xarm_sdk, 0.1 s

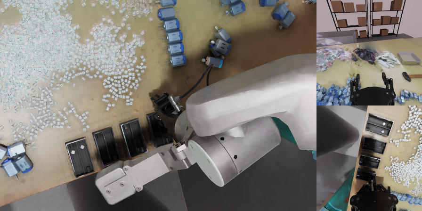R 210 -92 33, -1 0 -100, 97 26 -1, 5. L 570 232 254, 96 -13 -26, -14 -99 -1, 70. Camera 346 94 694, -16 -26 -95, -27 -91 30
right.set_servo_cartesian([210.0, -91.6, 33.1, -179.5, 0.1, 105.1])
right.set_gripper_position(56)
left.set_servo_cartesian([569.5, 231.6, 253.6, -177.4, -75.0, -10.4])
left.set_gripper_position(850)

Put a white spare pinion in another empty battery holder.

right.set_servo_cartesian([206.6, -57.5, 32.0, -179.5, -0.1, 111.3])
right.set_gripper_position(0)
